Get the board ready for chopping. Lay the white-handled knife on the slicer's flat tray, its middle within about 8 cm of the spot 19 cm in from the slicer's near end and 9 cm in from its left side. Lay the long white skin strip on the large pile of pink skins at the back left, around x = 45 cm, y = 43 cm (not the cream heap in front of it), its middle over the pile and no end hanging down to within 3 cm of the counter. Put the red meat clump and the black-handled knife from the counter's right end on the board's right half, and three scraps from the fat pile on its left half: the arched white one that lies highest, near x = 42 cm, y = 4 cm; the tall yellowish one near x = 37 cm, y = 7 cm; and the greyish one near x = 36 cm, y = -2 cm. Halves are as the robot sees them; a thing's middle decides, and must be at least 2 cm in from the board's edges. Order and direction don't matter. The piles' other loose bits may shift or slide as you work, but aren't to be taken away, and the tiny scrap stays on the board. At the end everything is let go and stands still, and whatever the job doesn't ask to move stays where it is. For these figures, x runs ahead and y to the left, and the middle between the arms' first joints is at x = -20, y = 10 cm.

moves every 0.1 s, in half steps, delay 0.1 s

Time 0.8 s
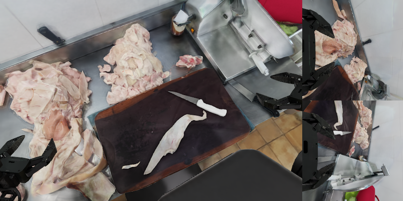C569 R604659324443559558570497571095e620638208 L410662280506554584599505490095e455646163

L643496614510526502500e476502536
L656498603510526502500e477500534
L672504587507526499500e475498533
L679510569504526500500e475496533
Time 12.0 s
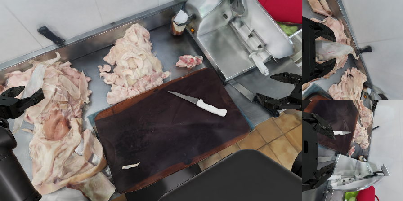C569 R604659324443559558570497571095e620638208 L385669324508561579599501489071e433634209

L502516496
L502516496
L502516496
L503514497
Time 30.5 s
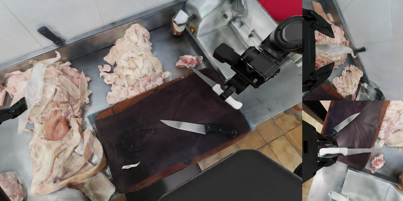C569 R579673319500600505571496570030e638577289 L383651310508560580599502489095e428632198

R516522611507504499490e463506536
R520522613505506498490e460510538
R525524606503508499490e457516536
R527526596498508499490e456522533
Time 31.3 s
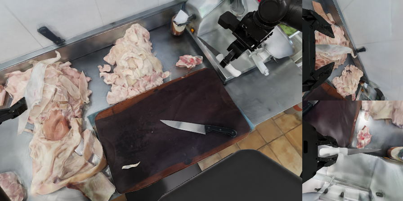C569 R589681360502600509578493562030e623583301 L383651310508560580599502489095e428632198

R525534517488514502490e465528516
R520530504488514502490e474524511
R518524499491510501490e480520507
R510516498496506500490e490512504
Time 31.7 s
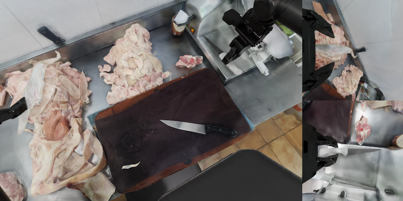C569 R594686364501600502584498554030e617588304 L383651310508560580599502489095e428632198

R502510494e496506500
R502506496
R500504496
R502504496
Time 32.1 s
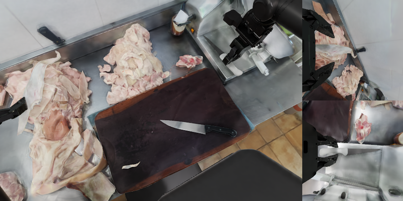C569 R595687364501600501585498553030e616589304 L383651310508560580599502489095e428632198

R500504496
R502504496
hold
hold
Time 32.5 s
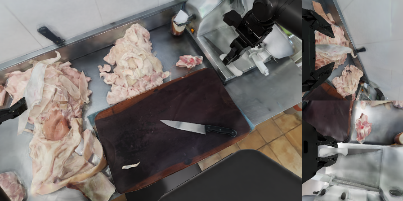C569 R595688363501600501585499553030e616589304 L383651310508560580599502489095e428632198

R500504500
R500506500
R500508500
R500508500
R501510498
R501510498e494490504
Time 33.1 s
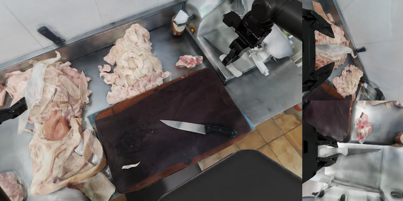C569 R595689363501600501585499553030e616589304 L383651310508560580599502489095e428632198

R501508498e493488506
R500500500
hold
R500498500
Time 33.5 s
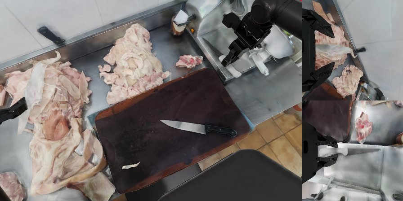C569 R595690363501600501585499553030e616588305 L383651310508560580599502489095e428632198

hold
R500498500500500500530
R500498500500500500531
R496486500500496500527
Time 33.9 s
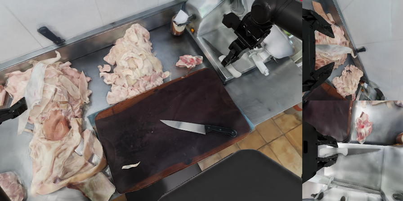C569 R595690363501600501585499553039e616588305 L383651310508560580599502489095e428632198

R493476501500494500512
R481460503502486501500
R471452501502478501500
R456444501501472503500e496456505
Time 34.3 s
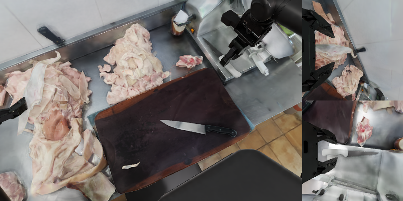C569 R592685362501600500581499559059e616585305 L383651310508560580599502489095e428632198

R448444500502468501500e488452508
R455448505503472499500
R455458505502476501500
R477478503500486500500
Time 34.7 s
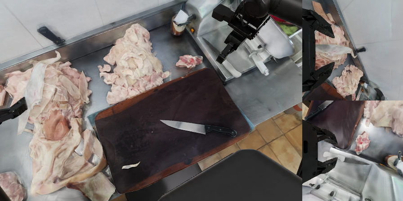C569 R584676362501600500567499574059e615578306 L383651310508560580599502489095e428632198

R490492502
hold
hold
R494500508502498501500e500502500
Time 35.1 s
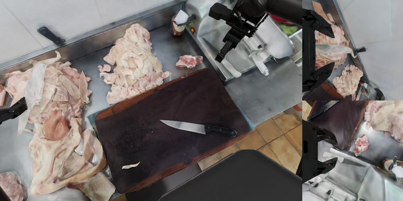C569 R582674362501600500564499577059e613577306 L383651310508560580599502489095e428632198

R485508524506494502500e492506503
R474522541508488506500e484512506
R465532552510480507500e474520511
R455540555509470504500e467526512
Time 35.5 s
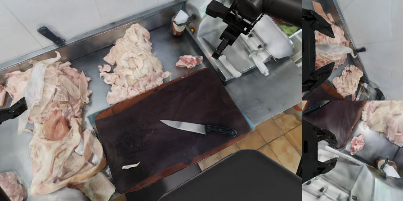C569 R578675368498600505561497580059e612578307 L383651310508560580599502489095e428632198

R448544547506462500500e460532513
R446550531503456499500e456536512
R446552514499452497500e459538509
R456554497494450493500e460538507
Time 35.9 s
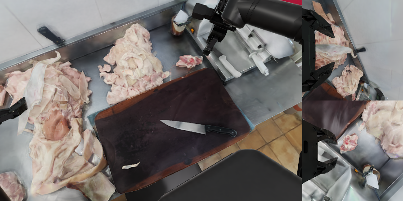C569 R568682380493599511537493593059e605583310 L383651310508560580599502489095e428632198

R466554483489452489500e461536505
R480548476490460487500e466532503
R489540476492468488500e476526501
R495526481492480492500e487516501
